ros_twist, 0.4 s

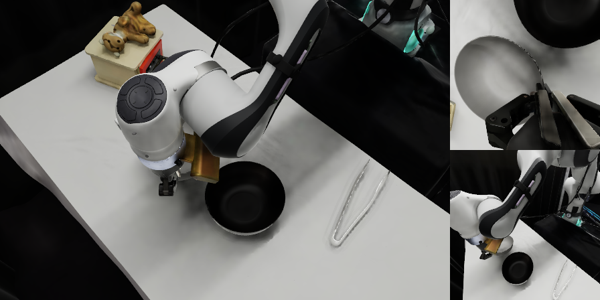R 682 -43 91, -14 -14 -98, 67 72 -20, 4. Camera 887 346 842, -37 -41 -84, -74 67 0

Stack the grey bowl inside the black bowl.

twist: {linear: {x: -0.037, y: 0.104, z: 0.054}, angular: {x: 0.00, y: 0.00, z: 0.31}}
gripper: {position: 0.000}
